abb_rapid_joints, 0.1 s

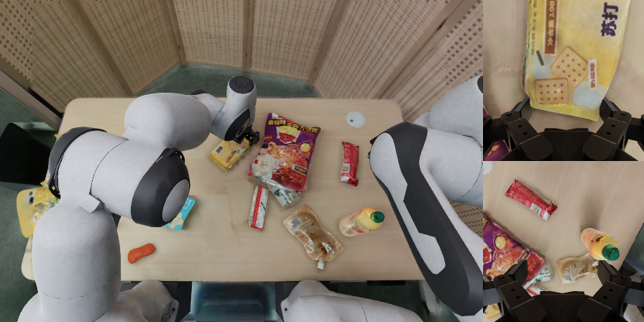R joints -7 -36 -14 -151 -9 115 10, 330 -383 309, 0 0 -100, -93 -36 0, 85. L joints -20 40 -7 -106 9 146 136, 572 -35 13, 1 0 -100, 54 84 1, 81. Camera 119 -36 924, 36 0 -93, 0 -100 0
T_ROB_R: MoveAbsJ [-6.6,-36.2,-13.8,-150.6,-9.1,115.1,10.1], vmax, fine, tool0;
T_ROB_R: g_MoveTo 84.8;
T_ROB_L: MoveAbsJ [-19.7,40.3,-7.1,-105.7,8.7,145.8,135.5], vmax, fine, tool0;
T_ROB_L: g_MoveTo 80.5;

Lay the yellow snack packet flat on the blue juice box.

T_ROB_R: g_MoveTo 84.9;
T_ROB_L: MoveAbsJ [-18.6,34.0,-8.2,-109.5,7.8,142.8,136.4], vmax, fine, tool0;
T_ROB_L: g_MoveTo 54.6;
